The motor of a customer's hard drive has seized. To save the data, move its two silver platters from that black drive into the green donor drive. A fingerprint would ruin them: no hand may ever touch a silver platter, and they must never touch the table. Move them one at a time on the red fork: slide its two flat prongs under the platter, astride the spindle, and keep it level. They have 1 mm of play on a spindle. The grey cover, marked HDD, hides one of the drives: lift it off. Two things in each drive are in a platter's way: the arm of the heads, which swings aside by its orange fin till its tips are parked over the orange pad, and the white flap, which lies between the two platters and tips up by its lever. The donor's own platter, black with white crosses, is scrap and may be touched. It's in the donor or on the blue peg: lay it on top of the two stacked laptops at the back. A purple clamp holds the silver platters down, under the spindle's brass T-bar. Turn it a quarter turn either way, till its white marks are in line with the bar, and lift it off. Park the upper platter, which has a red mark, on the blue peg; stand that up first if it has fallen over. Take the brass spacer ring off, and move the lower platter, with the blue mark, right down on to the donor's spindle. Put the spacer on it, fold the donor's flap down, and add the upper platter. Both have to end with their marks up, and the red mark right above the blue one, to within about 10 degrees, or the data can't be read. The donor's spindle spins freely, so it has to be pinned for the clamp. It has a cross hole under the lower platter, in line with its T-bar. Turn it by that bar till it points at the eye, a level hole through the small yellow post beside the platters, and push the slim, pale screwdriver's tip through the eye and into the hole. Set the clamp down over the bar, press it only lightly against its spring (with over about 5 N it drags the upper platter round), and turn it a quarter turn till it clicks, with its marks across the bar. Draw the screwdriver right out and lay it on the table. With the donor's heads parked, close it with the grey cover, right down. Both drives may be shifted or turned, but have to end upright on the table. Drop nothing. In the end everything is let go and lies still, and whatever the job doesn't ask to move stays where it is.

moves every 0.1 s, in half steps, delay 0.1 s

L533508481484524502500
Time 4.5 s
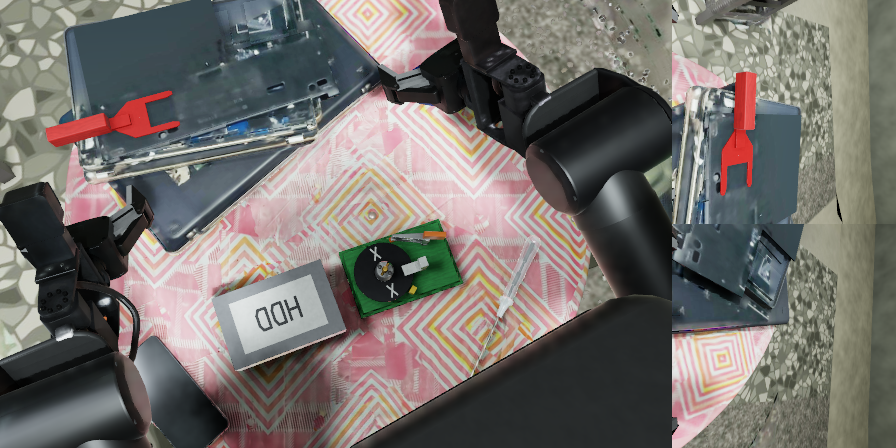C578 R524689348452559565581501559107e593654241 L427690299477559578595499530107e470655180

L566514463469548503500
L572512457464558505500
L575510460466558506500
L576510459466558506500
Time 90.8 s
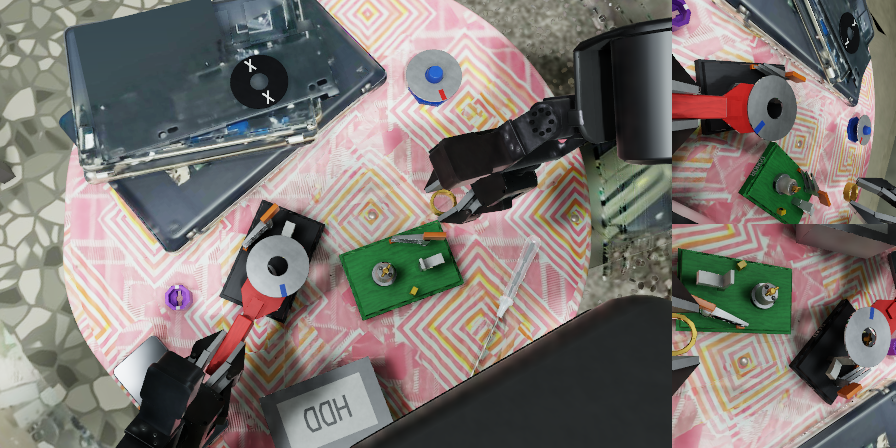C578 R534700298454587482463500593033e629604294 L472700256539566564586499449020e413608166

L533492519502532501490
L532492517503532499490
L524498516502530501490
L527502515502532501490
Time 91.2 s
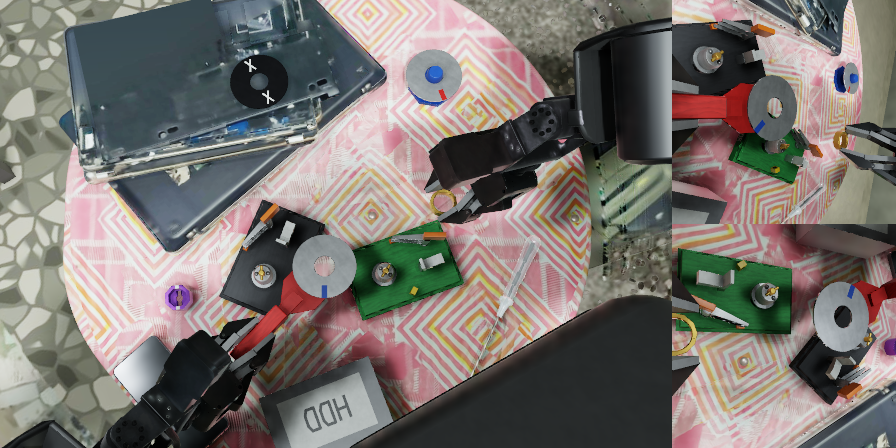C578 R534700298454587482463500593033e629604294 L480698259554565553571499429020e413612170

L532506517502532501490
L538508517500532500490
L553516525500520500490
L563526531500510500490
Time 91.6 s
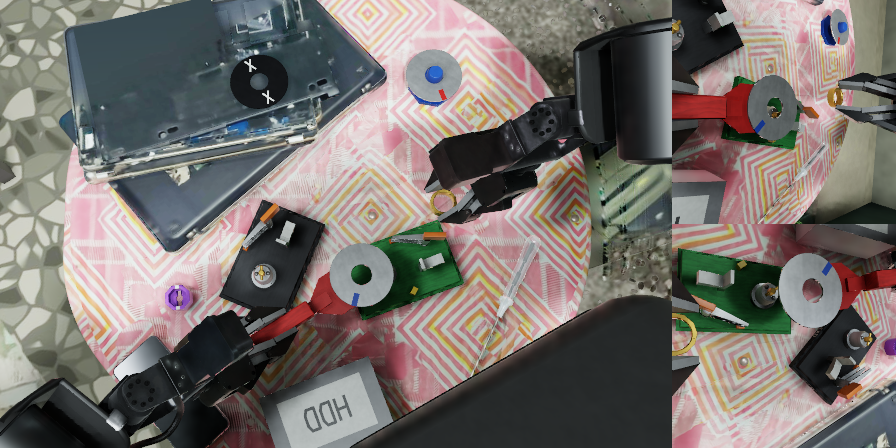C578 R534700298454587482463500593033e629604294 L487699262564565540553500415020e415619175

L545518515
L516506504
L499504497
hold
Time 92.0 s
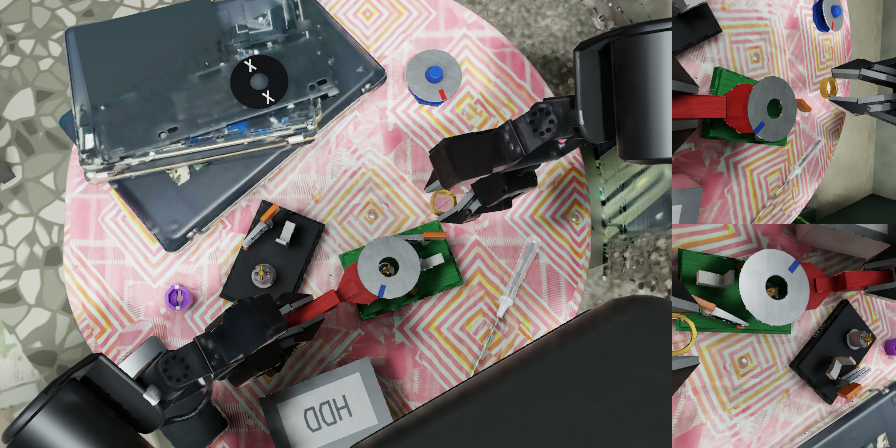C578 R534700298454587482463500593033e629604294 L494702265566565538550500413020e418625179

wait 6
L498508499
L496516499
L498518499
L503516499
L503516499
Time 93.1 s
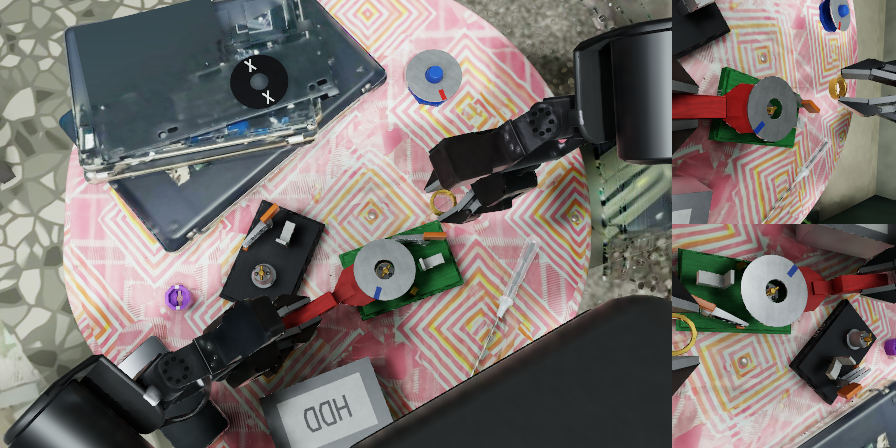C578 R534700298454587482463500593033e629604294 L493705265565565538550500414020e419626179

L504516500
L505510498
L505502498
hold
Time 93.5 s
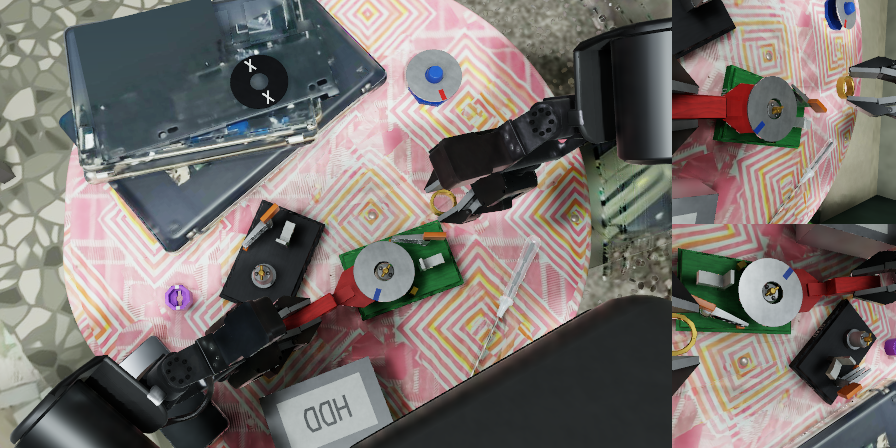C578 R534700298454587482463500593033e629604294 L493707265565565538550500414020e420627180

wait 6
L500504500
L502508501
L503514499
L503516499
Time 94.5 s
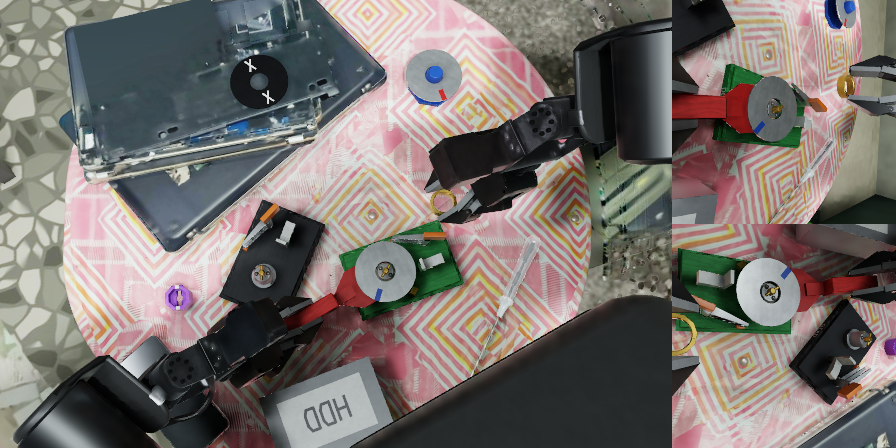C578 R534700298454587482463500593033e629604294 L494708265566565538550500413020e420628180

L500518500
L500518500
L498510499
hold
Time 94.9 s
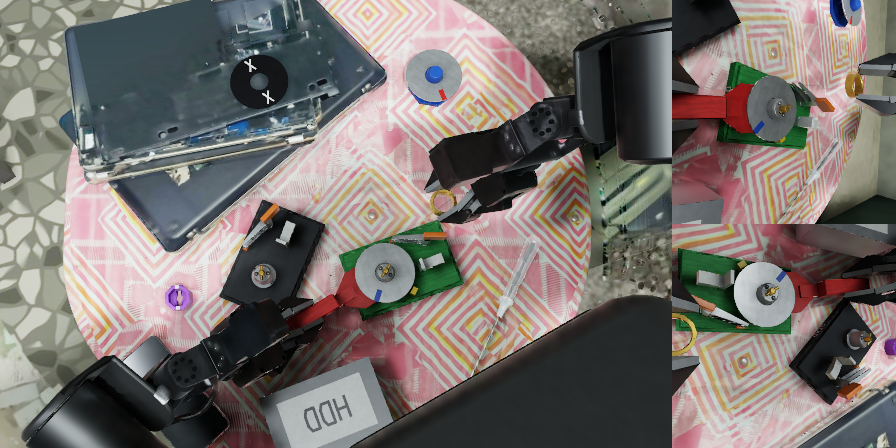C578 R534700298454587482463500593033e629604294 L494712265566565538550500413020e422630180

hold
hold
L500502500
hold
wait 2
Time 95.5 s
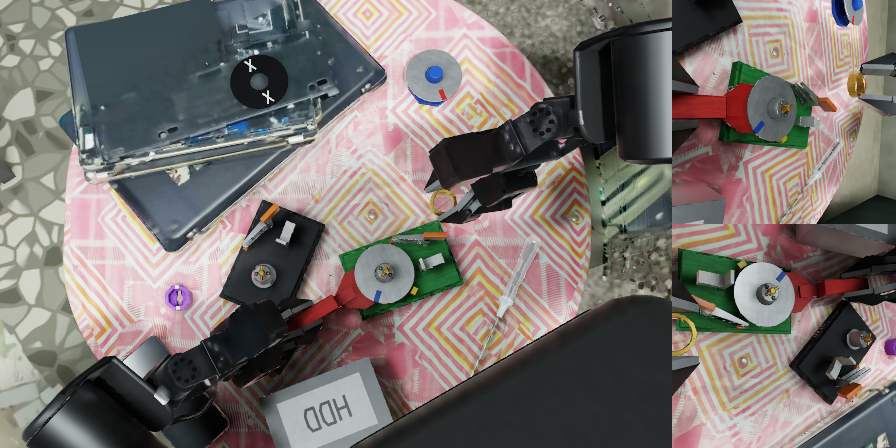C578 R534700298454587482463500593033e629604294 L494712265566565538550500413020e422630181

L502504501
L502508501
L500510500
L500510500
L500506500
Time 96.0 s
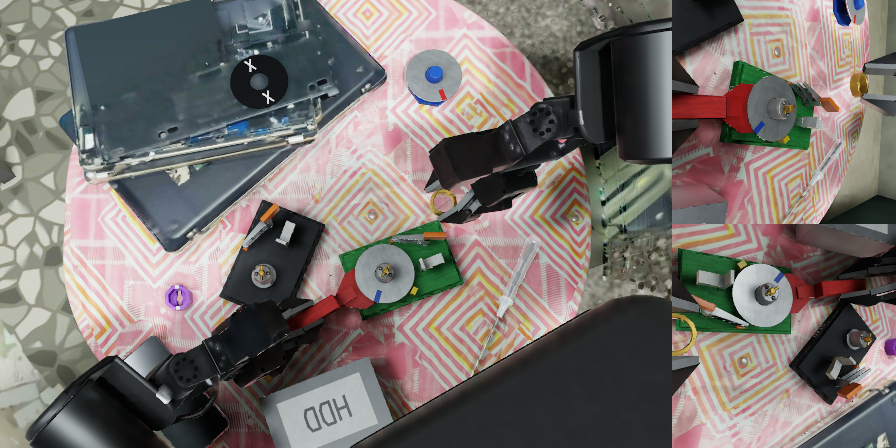C578 R534700298454587482463500593033e629604294 L494713265566565538550500413020e422631181

hold
hold
hold
R474500468500486500490 L493502495
R445500436500472500490 L488502491
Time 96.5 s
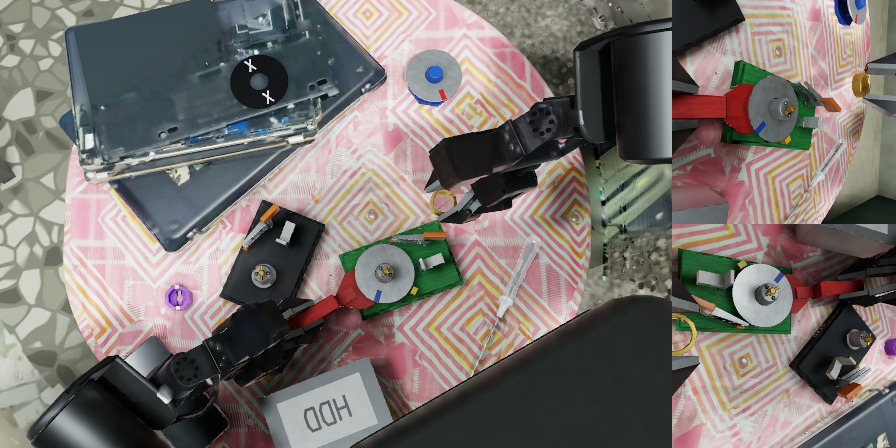C578 R534700298454587481462500592033e628605295 L494714265566565538550500413020e422631181

R428500421499468502490 L483502489
R434502427499472502490 L480500490
R444508435499482502490 L475500488
R447514443500492500490 L472502485
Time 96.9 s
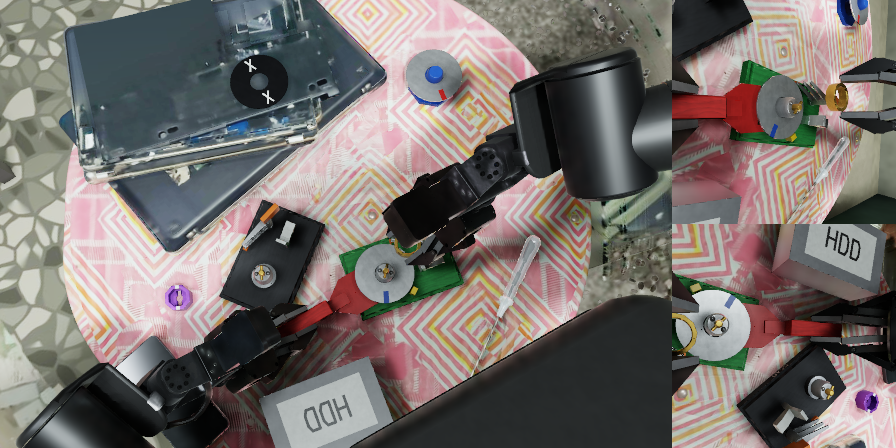C578 R521701283459587473445500583033e619612298 L491714263566565538550500413020e421629180

R471510465 L467502485
R491502484e496514494 L465500484
Re505506493 L463500484
L464500482
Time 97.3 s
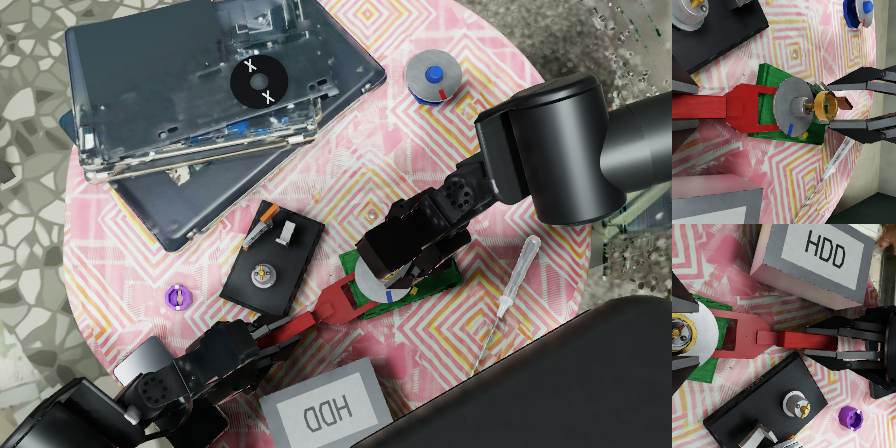C578 R516703278460587472443500582033e614616299 L486714259566565538550500413020e419625177

L459476480
L451450477
L429440468
L409446458
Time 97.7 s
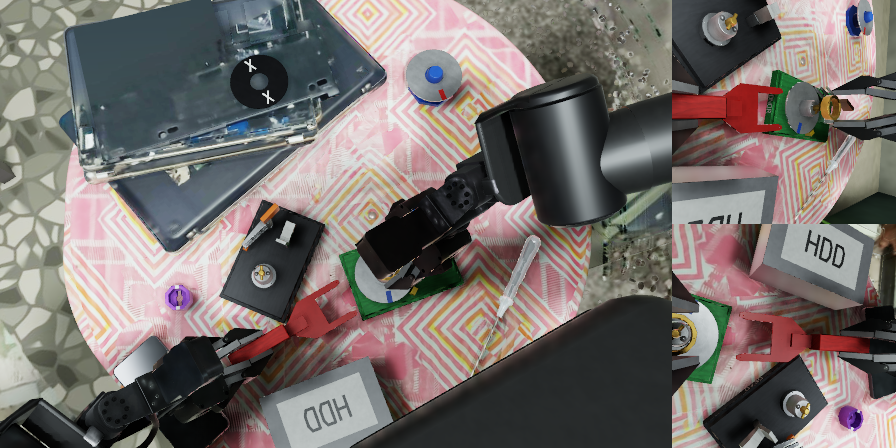C578 R516703278459587472443500582033e614617299 L476708254566565538550499413020e415618173

L435472473
L477494493
hold
hold
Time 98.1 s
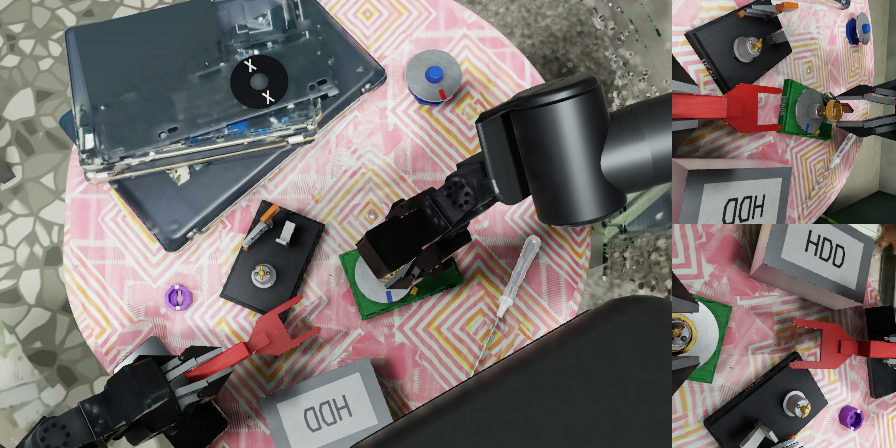C578 R516703278459587472443500582033e614617299 L467703249566565538550500413020e412608170

hold
R499516497500500500508
R499530497
R500534496
R501530496
R501524496
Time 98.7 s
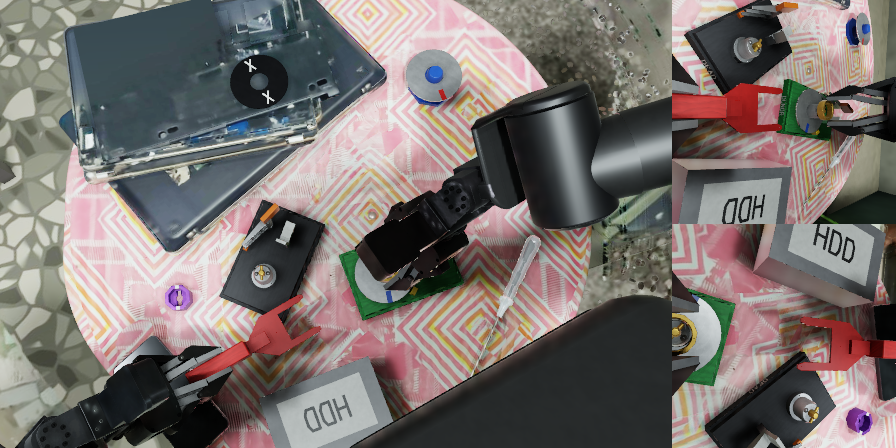C578 R516708278459587472443500582033e613619298 L467703250566565538550500413020e412608170

R500522496
R499520497
R500520500
R498514499499500502514
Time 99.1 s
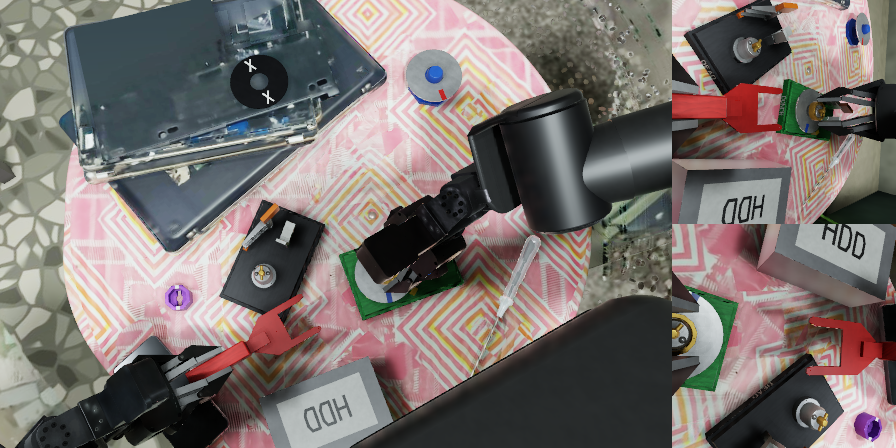C578 R517712277459587472443500582033e612620297 L467703250566565538550500413020e412608170

R499506497500500500513
R501502498500500500509
hold
hold
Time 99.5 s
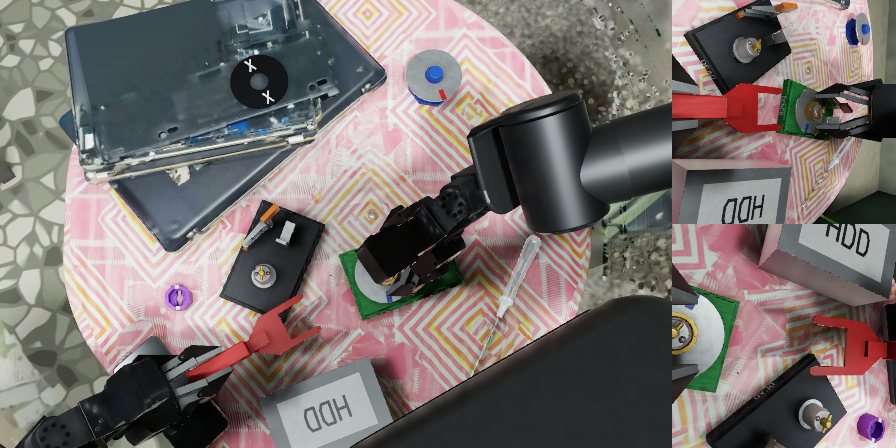C578 R516713278459587472443500582045e612621297 L467703250566565538550500413020e412608170

hold
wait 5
R500470500501504496500
R500442500502508494500
R492446505504516491500
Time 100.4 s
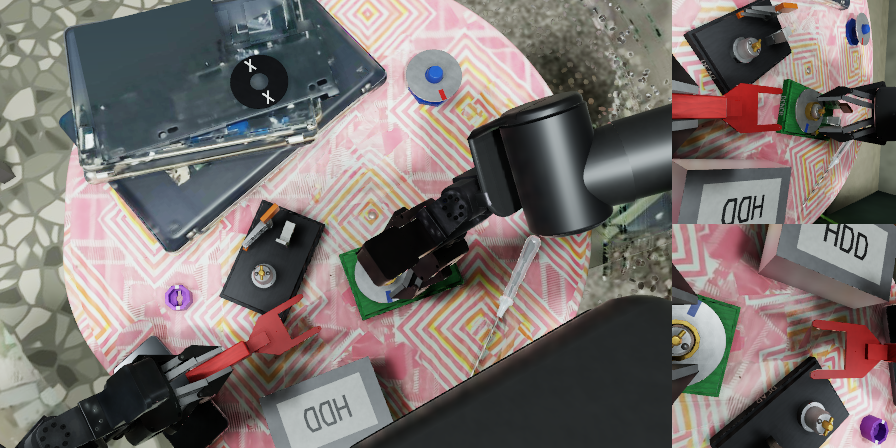C578 R517710277461588472445502583045e612620297 L467703250566565538550500413020e412608170

R495470507506524485500
R492480499505526482495
R493486495505526482495
R490488498505526482495
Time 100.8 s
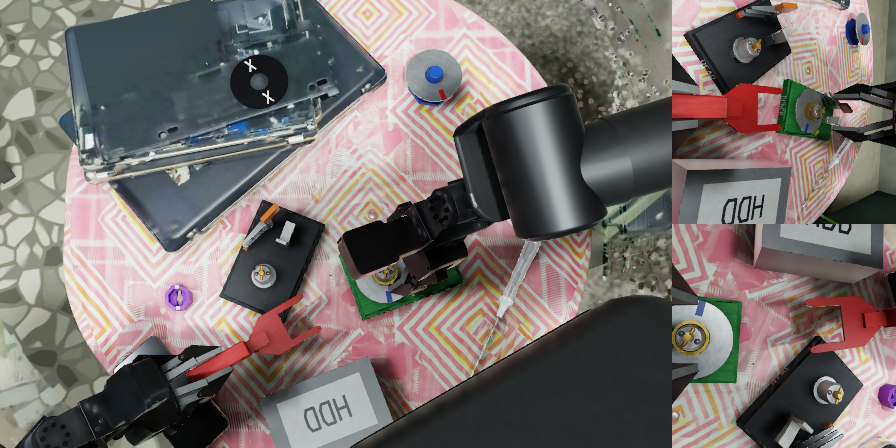C578 R518705278469593483461504592043e608623297 L467703250566565538550500413020e412608170

R493490497503526482500
R494490500505534476495
R496490499507544471495
R497488507510552463495e408506522
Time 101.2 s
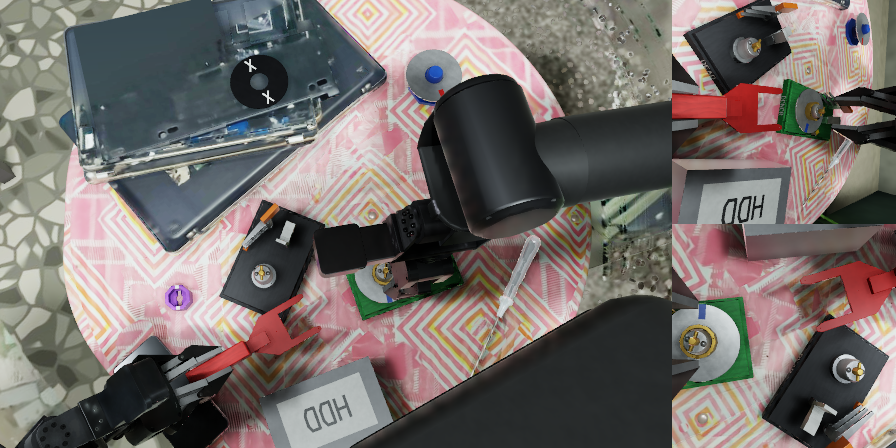C578 R518704277480598491481505598038e599632294 L467703250566565538550500413020e412608170

R498482512513562456495e406484537
R499480515511550461500e425482533
R507482522509538465500e443484525
R510486525508524475500e463488518
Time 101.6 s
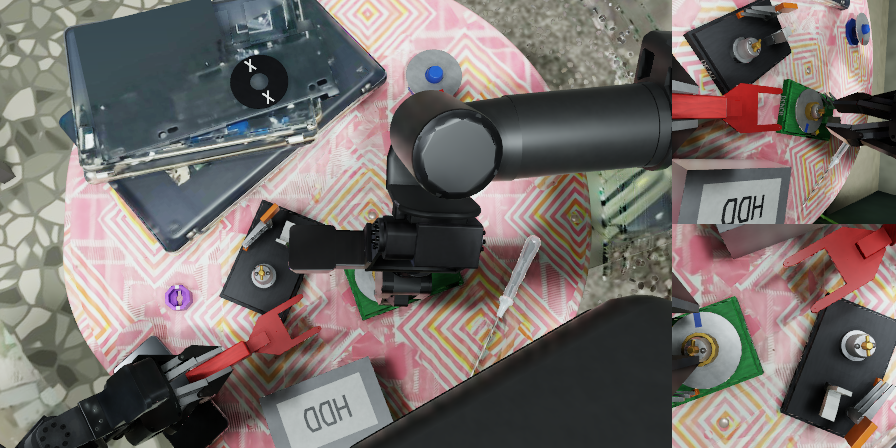C578 R517703276492600497504503600033e590632296 L467703250566565538550500413020e412608170

R504494517504508489500
R500498506
hold
hold
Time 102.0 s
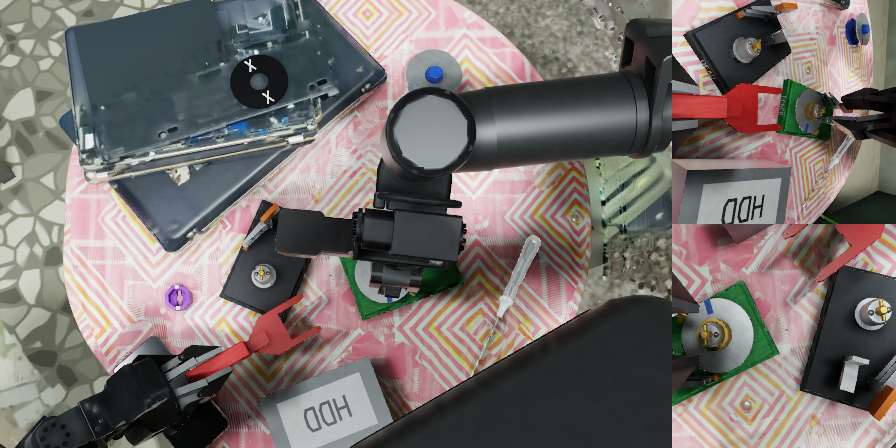C578 R518702278500600500511500599032e586631298 L467703250566565538550500413020e412608170

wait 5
R498524499
R496550499
R500546494
R502530494e498490510
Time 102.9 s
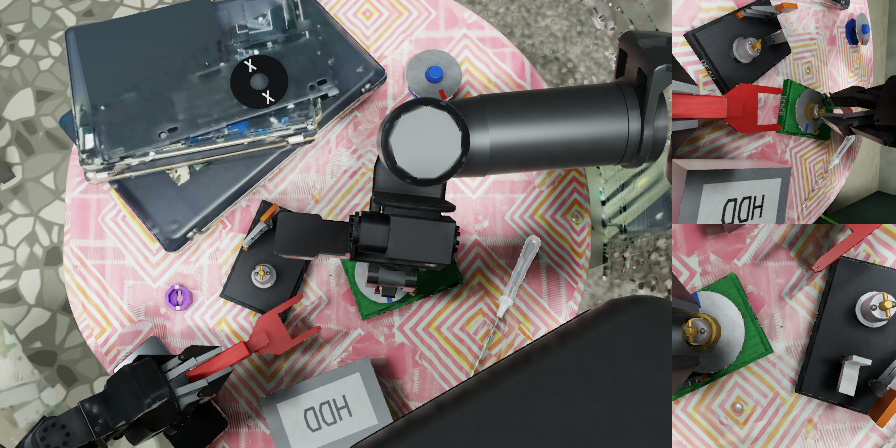C578 R517708279500600500510500599032e585633297 L467703250566565538550500413020e412608170

R501514498e498482516
R503504508
R501500503502502501480
R502500501502502501480
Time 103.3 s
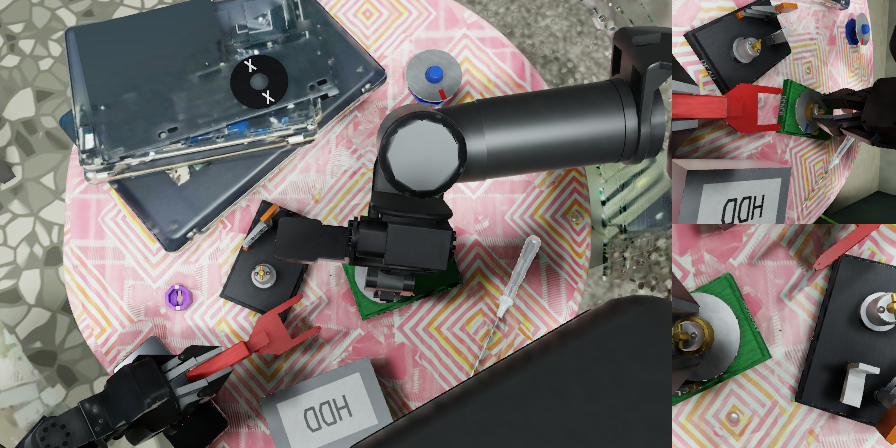C578 R517711278500600500511500599029e584632298 L467703250566565538550500413020e412608170

R504502500500500500486
R503502499498500499493
R503502499500500500493
R504502500501500498493
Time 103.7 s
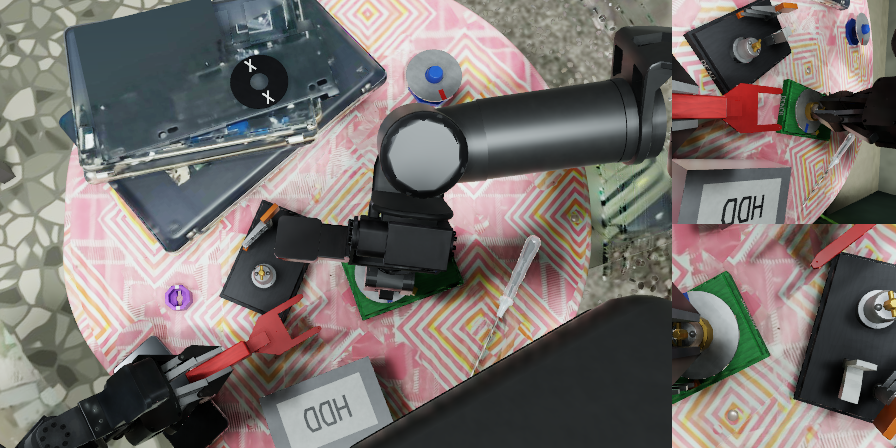C578 R517710278499600500511500599019e584632298 L467703250566565538550500413020e412608170

R504502500501514498490
R503502499500528500490
R503502497498532499490
R505502498498532499490
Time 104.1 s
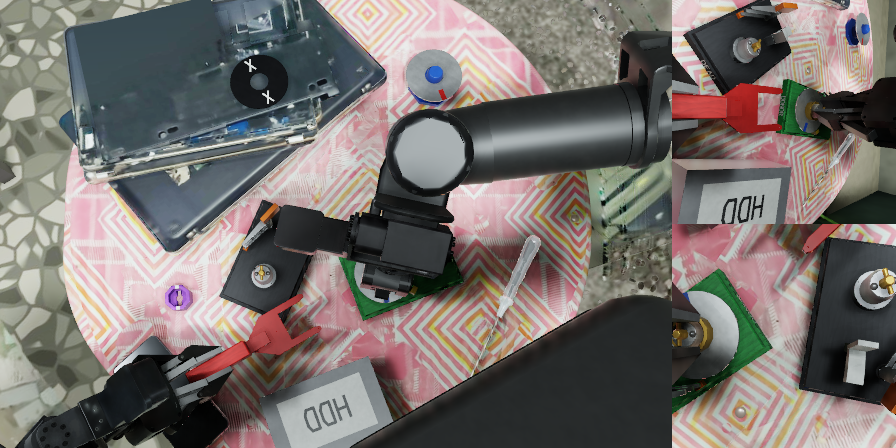C578 R517710279500600500524500597019e586632297 L467703250566565538550500413020e412608170

R505502498500532500490
R505502498500532500490e524498499
R503502497498532499490e522496500
R505502498500530500490
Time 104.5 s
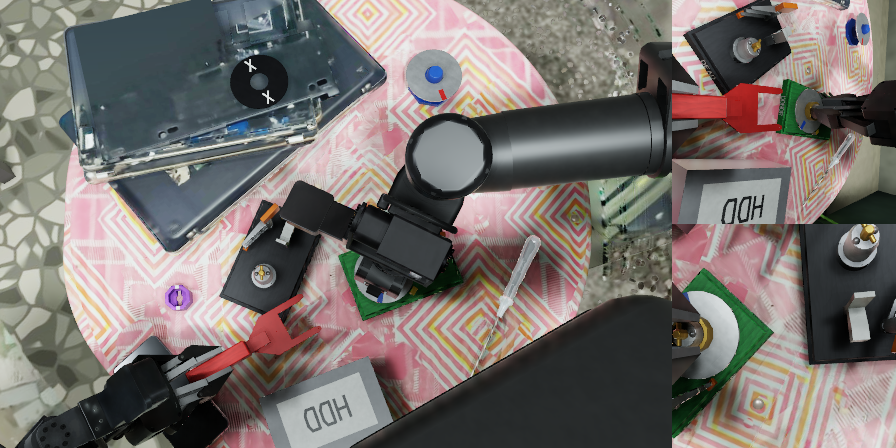C578 R517710279500600500546500589019e591633295 L467703250566565538550500413020e412608170

R503502497500518500490
R504502495
R504502495498500499514
R503502497498500499511
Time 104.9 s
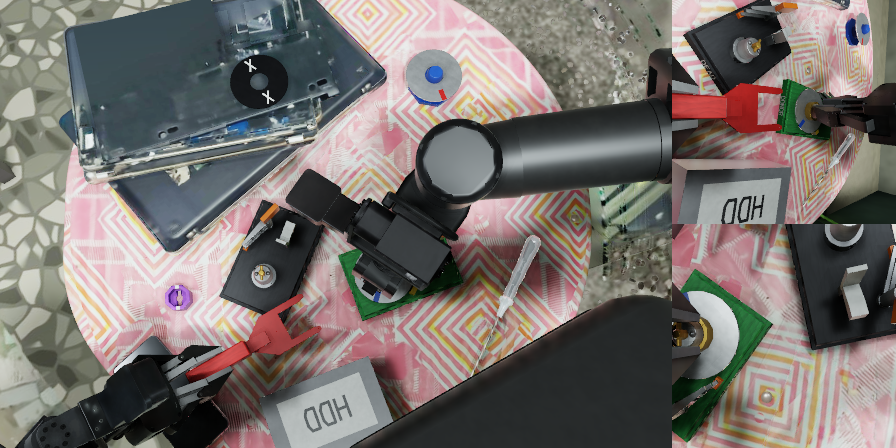C578 R517710279500600500555500583020e593634294 L467703250566565538550500413020e412608170

R503502497500500500508
hold
R503500499
hold
